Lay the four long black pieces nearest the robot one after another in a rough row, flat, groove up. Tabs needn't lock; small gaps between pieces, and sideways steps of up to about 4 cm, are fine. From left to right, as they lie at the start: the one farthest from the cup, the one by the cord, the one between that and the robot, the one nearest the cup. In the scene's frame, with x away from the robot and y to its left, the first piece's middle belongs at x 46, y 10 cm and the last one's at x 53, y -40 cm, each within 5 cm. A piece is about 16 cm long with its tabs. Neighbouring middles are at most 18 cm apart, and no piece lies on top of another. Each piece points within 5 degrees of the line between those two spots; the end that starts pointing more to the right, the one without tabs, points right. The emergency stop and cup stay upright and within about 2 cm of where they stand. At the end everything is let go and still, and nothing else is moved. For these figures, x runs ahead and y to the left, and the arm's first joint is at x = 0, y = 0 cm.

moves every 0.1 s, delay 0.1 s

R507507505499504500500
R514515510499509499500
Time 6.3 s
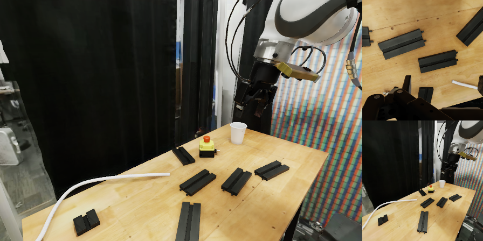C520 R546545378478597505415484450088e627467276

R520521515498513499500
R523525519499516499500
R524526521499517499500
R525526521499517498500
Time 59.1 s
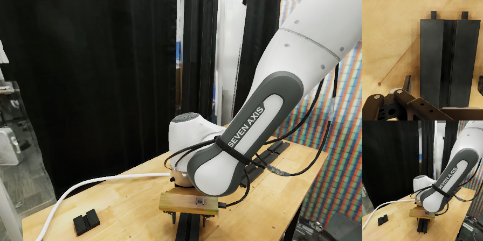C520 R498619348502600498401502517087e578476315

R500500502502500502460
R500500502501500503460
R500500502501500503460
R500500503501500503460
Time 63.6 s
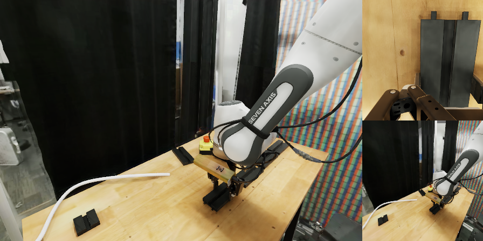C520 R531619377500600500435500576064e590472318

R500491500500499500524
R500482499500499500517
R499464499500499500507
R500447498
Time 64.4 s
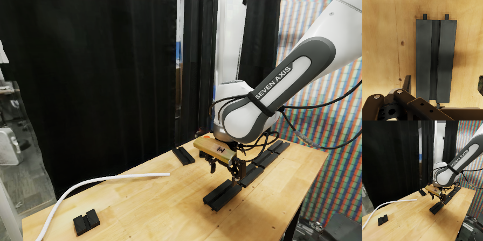C520 R530600379499600501435498576088e599467309

R504445494
R504468494
R504488494
R503498495498499498500
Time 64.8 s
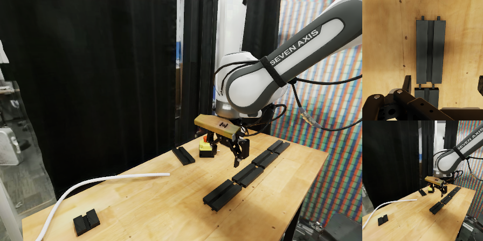C520 R531584378498600502435497576088e607465301

R503500495498499498500
R503500496498499498500
R503500496498499498500
R503500496498499498500
R503500496498499498500
R503500496498499498500
R502499496
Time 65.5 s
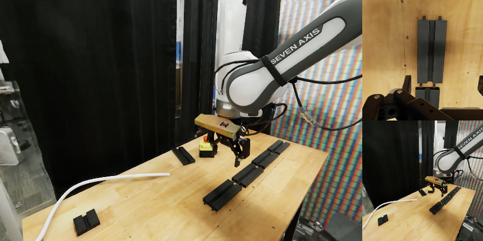C520 R531584378499600501435498576088e607465301

R501499498
R499498499
R499498500
R499498500
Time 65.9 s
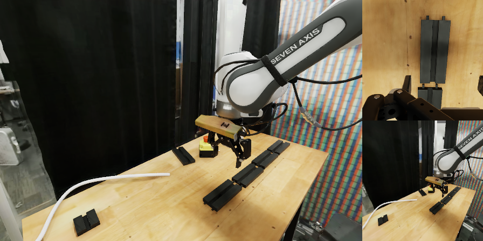C520 R532584377499600500434499575088e607465301

R499498500
R499498500
R499498500
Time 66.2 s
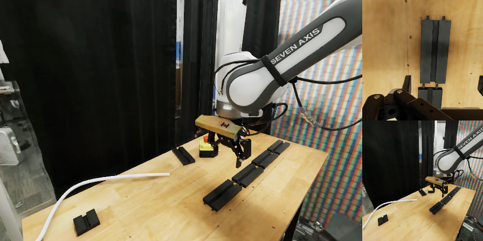C520 R532584377500600500434499575088e607465301

done
